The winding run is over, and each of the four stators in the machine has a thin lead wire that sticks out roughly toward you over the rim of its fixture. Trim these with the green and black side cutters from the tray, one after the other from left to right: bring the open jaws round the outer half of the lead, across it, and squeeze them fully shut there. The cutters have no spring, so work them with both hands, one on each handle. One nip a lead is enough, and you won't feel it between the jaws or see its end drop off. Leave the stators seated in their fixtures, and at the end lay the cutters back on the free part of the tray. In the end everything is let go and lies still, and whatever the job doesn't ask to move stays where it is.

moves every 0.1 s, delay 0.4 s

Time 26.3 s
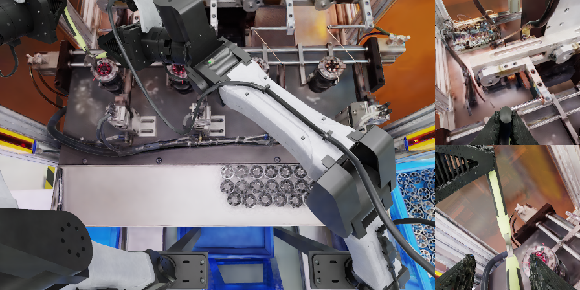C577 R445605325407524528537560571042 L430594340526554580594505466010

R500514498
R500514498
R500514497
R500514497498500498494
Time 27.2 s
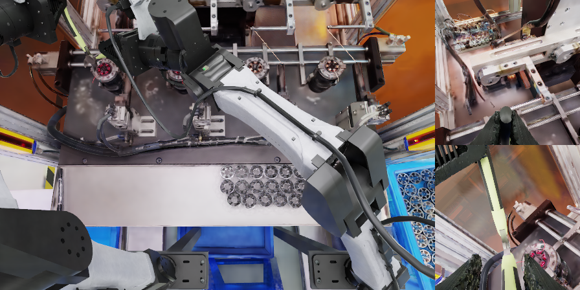C577 R443609324407525528538561570033 L430594339526554580594505466010

hold
hold
hold
hold
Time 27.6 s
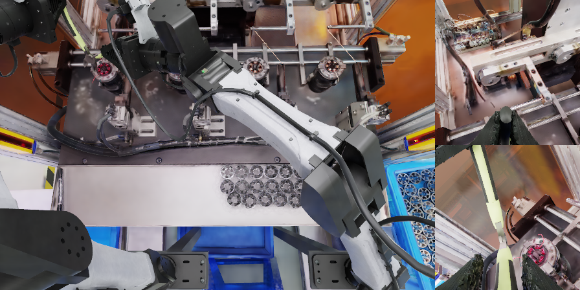C577 R443610324408526528538561570032 L430593339525554580594505467010

hold
R500500500500500500494
R500500500500500500494
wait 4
R500500500500500500482
R500500500500500500482
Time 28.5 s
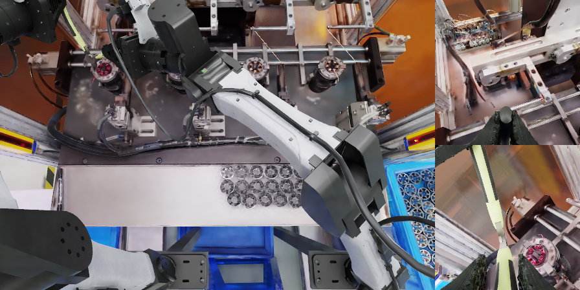C577 R443610324408526528538561569026 L430593339525554580594505467010

R500500500500499500492
R500499499500499500495
R500499499500499500495
R500499499500499500495
R500499499500499500504
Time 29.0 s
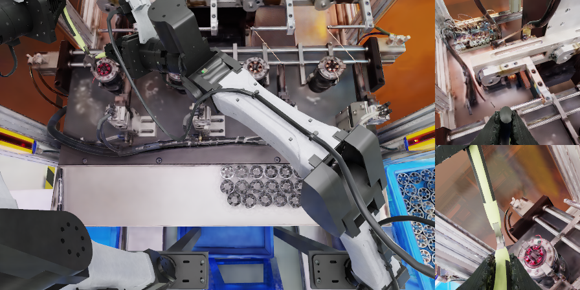C577 R443611324408526529539561569014 L429593339525554580594505467010

hold
R500501498500498500500 L499500501500499501491
R500503497500496499500 L498500501501498502491
R499506496500493498500 L497502500502496503491
R498509496500490497500 L497504498503495505491
R498510495500488497500 L498506496504494507491
R498505495502488497500 L500499494506495509491
R497497494504489499500 L501491492508496511491
R496492495506490500500 L502486492510497512491
R498491496506492501500 L503484494509498511491
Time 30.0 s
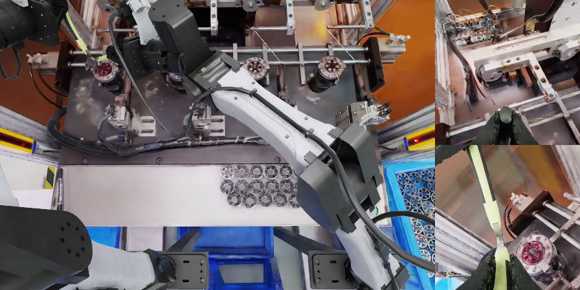C577 R442615324407528525538562569014 L428598339523556579595504469010

R499492497505494501500 L504487496508500510491
R499493498504495501500 L505489496507501510491
R498494497504495501500 L506490496506501510491
R498492498504496501500 L507489496506502510491
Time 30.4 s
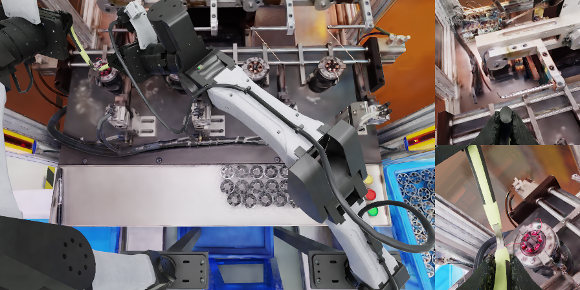C577 R441619323406531517533562571014 L427602337517557581596509474010

R499491498504497501500 L508489495506502509491
R499491499504497501500 L508490494505503509491
R500490500504498501500 L508489495505502508491
R501489501504498501500 L507488496504502507491
